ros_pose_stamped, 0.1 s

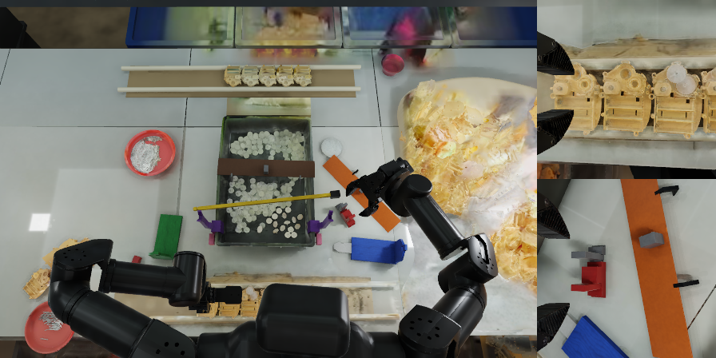R 453 -250 115, -12 23 -97, -87 -49 0, 72. L 139 257 93, 1 0 -100, -100 0 -1, 40. Camera 74 59 1389, 35 0 -94, 0 -100 0
right_pose: {position: {x: 0.4533, y: -0.2505, z: 0.1152}, orientation: {x: -0.857, y: 0.498, z: 0.112, w: 0.068}}
right_gripper: {position: 0.0717}
left_pose: {position: {x: 0.1394, y: 0.2575, z: 0.0925}, orientation: {x: -0.709, y: 0.705, z: -0.003, w: 0.002}}
left_gripper: {position: 0.0397}

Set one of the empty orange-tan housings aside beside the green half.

right_pose: {position: {x: 0.4531, y: -0.2504, z: 0.1149}, orientation: {x: -0.857, y: 0.499, z: 0.112, w: 0.067}}
right_gripper: {position: 0.0727}
left_pose: {position: {x: 0.1286, y: 0.2597, z: 0.0908}, orientation: {x: -0.708, y: 0.707, z: -0.001, w: -0.002}}
